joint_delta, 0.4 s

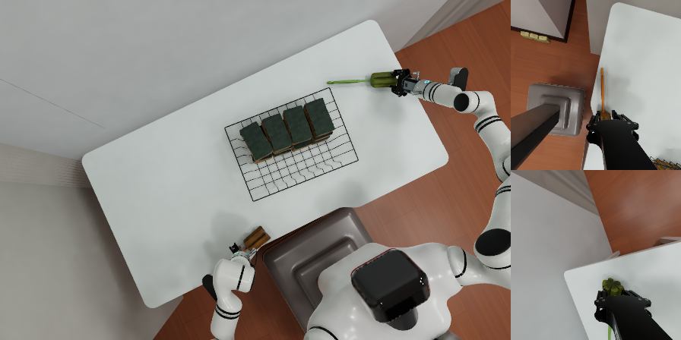R joints 21 76 -118 -45 94 33 83, 461 -466 37, 57 6 -82, -78 38 -51, 33. L joints -12 -91 110 120 -46 -106 -145, 203 261 84, 1 0 -100, 98 18 1, 33. Camera 329 139 1225, 7 -4 -100, -49 -87 0

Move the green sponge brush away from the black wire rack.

R494503499497498495511529 L500501501500499501499501
